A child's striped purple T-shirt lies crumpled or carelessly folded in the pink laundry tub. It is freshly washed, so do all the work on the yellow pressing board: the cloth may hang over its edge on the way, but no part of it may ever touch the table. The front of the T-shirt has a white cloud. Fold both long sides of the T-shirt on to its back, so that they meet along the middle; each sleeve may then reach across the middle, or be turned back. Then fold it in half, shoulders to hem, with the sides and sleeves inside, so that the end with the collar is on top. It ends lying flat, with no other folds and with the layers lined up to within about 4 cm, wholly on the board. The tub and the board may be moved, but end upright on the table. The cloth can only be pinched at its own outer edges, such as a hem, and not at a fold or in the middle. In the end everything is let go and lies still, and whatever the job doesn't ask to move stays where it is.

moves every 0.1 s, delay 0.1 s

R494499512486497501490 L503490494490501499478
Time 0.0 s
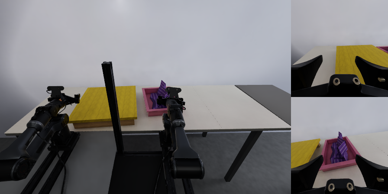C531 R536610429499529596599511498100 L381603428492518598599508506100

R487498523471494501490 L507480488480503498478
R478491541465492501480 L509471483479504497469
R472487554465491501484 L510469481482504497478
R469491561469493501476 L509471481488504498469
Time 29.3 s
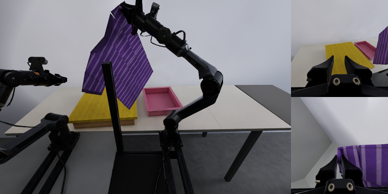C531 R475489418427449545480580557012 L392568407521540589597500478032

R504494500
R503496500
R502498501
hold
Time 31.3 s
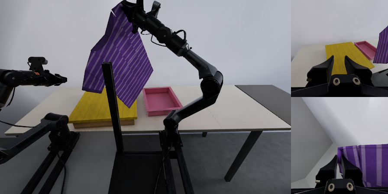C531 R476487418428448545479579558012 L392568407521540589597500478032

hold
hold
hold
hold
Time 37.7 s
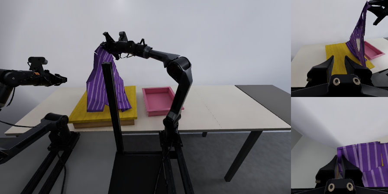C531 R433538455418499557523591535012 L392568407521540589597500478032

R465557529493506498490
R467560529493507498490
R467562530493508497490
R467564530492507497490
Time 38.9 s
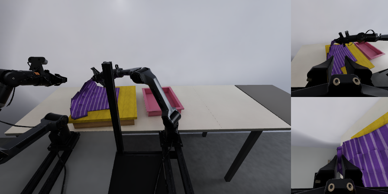C531 R395603482418534546538592500012 L392568407521540589597500478032

R451549519496486509490
R463534515499491510490
R480518504499494506490
R493506497498496502490
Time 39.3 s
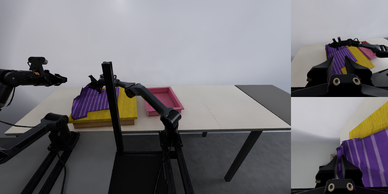C531 R383618489411528537530595501012 L392568407521540589597500478032

R498500495
R499498495
R499501495
R499502495
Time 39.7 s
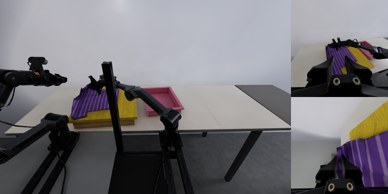C531 R382618489410526536529596501012 L392568407521540589597500478032

R499502496
R500501497
hold
hold
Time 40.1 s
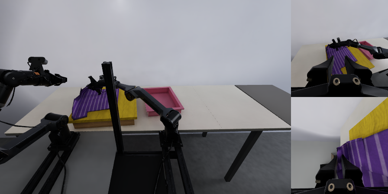C531 R382618488410527534529596501012 L392568407521540589597500478032

hold
hold
hold
hold
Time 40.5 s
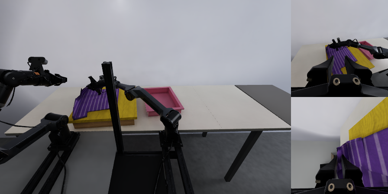C531 R382618488410527534529596501012 L392568407521540589597500478032

hold
hold
hold
hold
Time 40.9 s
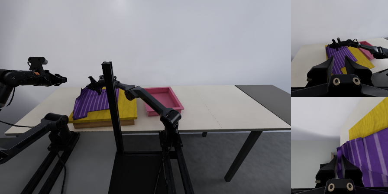C531 R382619488410527534529596501012 L392568407521540589597500478032

hold
hold
hold
hold
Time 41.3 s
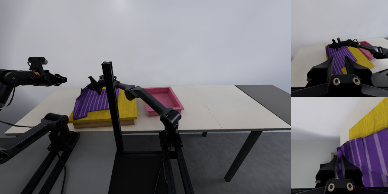C531 R382619488410527534529596501012 L392568407521540589597500478032

hold
hold
R506488496505505497490
R512484494507508494490
R521469487514514491490
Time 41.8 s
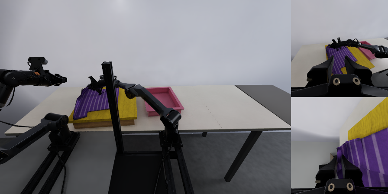C531 R385617488413530539533594502012 L392568407521540589597500478032

R528454479518516493490
R534445472522517495490
R537440471520515500490
R539441473518513502490
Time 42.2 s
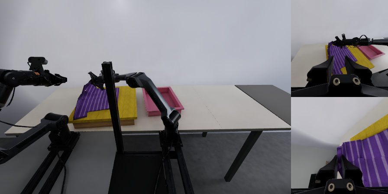C531 R396600480424525560541590513012 L392568407521540589597500478032

R541443473513509504490
R542444473511507505490
R541444472509504506490
R540444471508502507490
